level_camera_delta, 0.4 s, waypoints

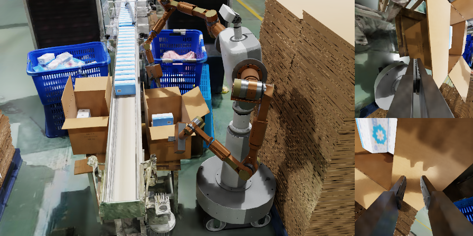R -132 1147 2083, 28 91 -30, -48 40 78, 19. L -12 1178 1483, -23 74 63, 3 -64 77, 0. Camera 1490, 0 56 83, 100 0 0

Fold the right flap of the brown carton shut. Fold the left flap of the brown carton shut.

R485524591480488500481 L504504499500500500500
